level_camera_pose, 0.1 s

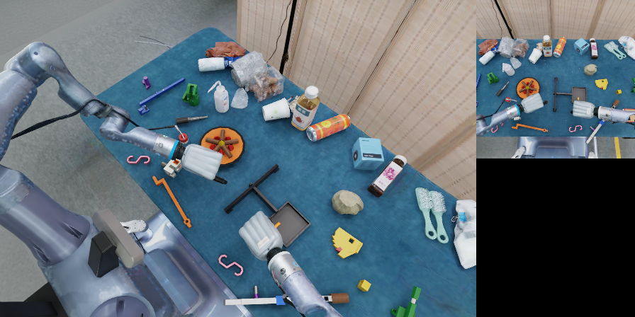R 55 769 146, 1 100 0, -66 0 75, 13, tips -6 97 110, -21 114 140, -24 79 88, -41 80 79, -57 83 66. L -80 783 348, 16 99 -1, 88 -14 -45, 74, tips 3 86 135, 19 146 151, 19 78 80, 37 82 73, 54 83 64. Camera 850, 0 89 46, 100 0 0
R514692287501600500434500575013t500500500i500500500m500500500r500500500l500500500 L480696337516599499588486455074t500500500i500500500m500500500r500500500l500500500

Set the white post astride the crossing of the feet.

R514692287501600500434500575000t500500501 L474694340517598493593482467081t500501499
